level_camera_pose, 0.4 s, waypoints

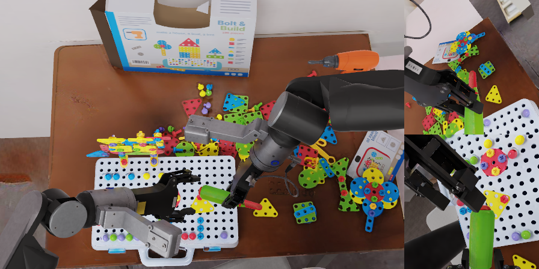R 54 920 205, -34 90 -28, 30 39 87, 27. L -22 898 201, 74 62 24, -18 54 -82, 57. Camera 1089, 0 94 34, 100 0 0
R513730301466590472530539587027 L494725300574562524482554418057

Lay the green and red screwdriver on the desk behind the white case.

R513730301466590472530539587015 L495725301574563524481554418056
